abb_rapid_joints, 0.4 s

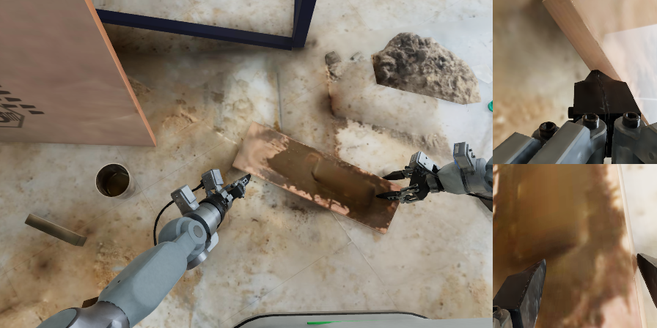R joints -29 45 -58 59 53 1 -41, 341 -158 22, 3 71 -70, 81 -43 -39, 59. L joints 58 -45 29 -71 -102 0 11, 383 184 12, 57 -50 -65, 20 -68 70, 0. Camera 157 198 1125, 23 -1 -97, -4 -100 0
T_ROB_R: MoveAbsJ [-29.0,45.2,-57.7,58.9,52.6,1.1,-41.3], vmax, fine, tool0;
T_ROB_R: g_MoveTo 58.8;
T_ROB_L: MoveAbsJ [58.4,-45.1,28.7,-70.8,-102.3,0.3,11.5], vmax, fine, tool0;
T_ROB_L: g_MoveTo 0.0;

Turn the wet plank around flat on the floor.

T_ROB_R: MoveAbsJ [-39.2,39.7,-51.7,71.0,57.7,0.2,-27.4], vmax, fine, tool0;
T_ROB_R: g_MoveTo 58.3;
T_ROB_L: MoveAbsJ [53.2,-49.8,27.7,-66.8,-103.1,2.3,8.1], vmax, fine, tool0;
